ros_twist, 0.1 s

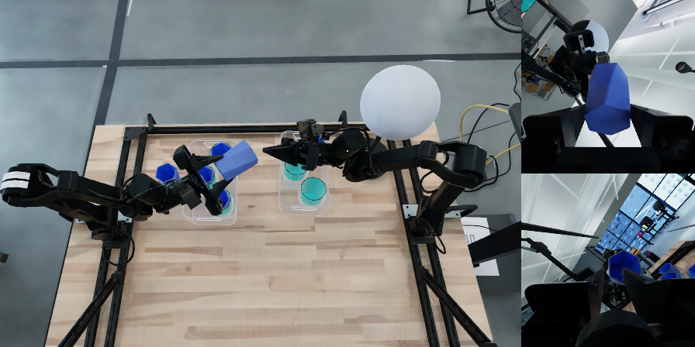R 111 -1 314, -7 96 27, 58 27 -77, 25. L 79 105 295, 34 -89 29, 55 44 71, 55. Camera -285 20 1018, 43 0 -90, -1 -100 -1

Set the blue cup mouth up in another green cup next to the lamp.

right_twist: {linear: {x: -0.020, y: 0.084, z: 0.000}, angular: {x: 0.12, y: -0.03, z: 0.06}}
right_gripper: {position: 0.026}
left_twist: {linear: {x: 0.000, y: 0.000, z: 0.000}, angular: {x: 0.00, y: 0.00, z: 0.00}}
left_gripper: {position: 0.013}
